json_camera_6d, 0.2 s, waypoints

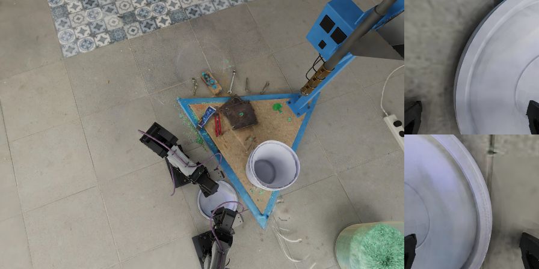R 105 419 1211, 10 -3 99, 38 92 -1, 89. L 38 259 1257, 32 37 87, 39 79 -48, 89. Camera 1262, 0 -27 -96
{"right": {"position": [0.105, 0.419, 1.211], "rotation": [0.919, -0.381, -0.100, 0.382, 0.924, -0.008], "gripper": 0.089}, "left": {"position": [0.038, 0.259, 1.257], "rotation": [0.862, -0.496, -0.105, 0.394, 0.786, -0.477], "gripper": 0.089}}

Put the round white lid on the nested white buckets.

{"right": {"position": [0.108, 0.407, 1.219], "rotation": [0.921, -0.365, -0.133, 0.371, 0.928, 0.022], "gripper": 0.090}, "left": {"position": [0.047, 0.270, 1.258], "rotation": [0.854, -0.507, -0.120, 0.386, 0.770, -0.508], "gripper": 0.089}}
